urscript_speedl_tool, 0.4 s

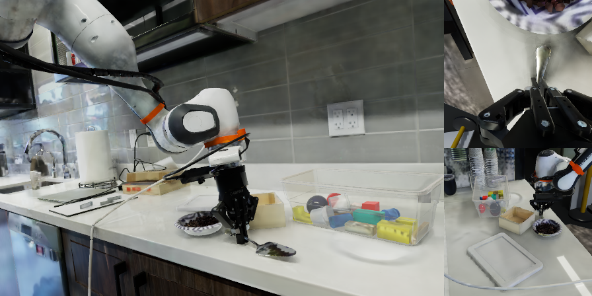R 23 251 641, 9 99 -12, 76 1 65, 9. Camera 266, -1 6 100, 100 9 0

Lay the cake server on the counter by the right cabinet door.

speedl(in_tool([-0.001, 0.000, 0.001, 0.00, 0.01, 0.00]), a=5)
rq_move(254)
